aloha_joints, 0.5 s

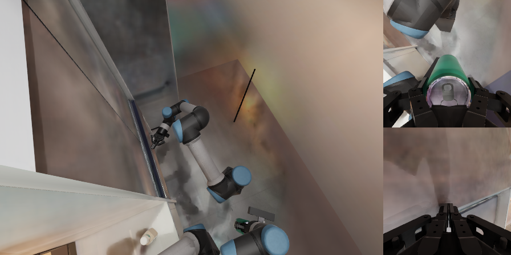R joints -211 -26 73 -46 -30 0, 628 -229 215, 2 100 0, -100 2 0, 1. L joints -314 -125 104 -69 -90 -52, -57 -4 650, 0 0 -100, -99 -15 0, 59. Camera 200 10 1546, 16 -35 -92, -91 -42 0
[-5.478, -2.186, 1.822, -1.207, -1.569, -0.912, 0.69, -3.690, -0.458, 1.271, -0.807, -0.531, -0.004, 0.01]

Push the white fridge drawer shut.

[-5.492, -2.167, 1.812, -1.216, -1.569, -0.918, 0.22, -3.660, -0.445, 1.239, -0.784, -0.500, -0.007, 0.00]
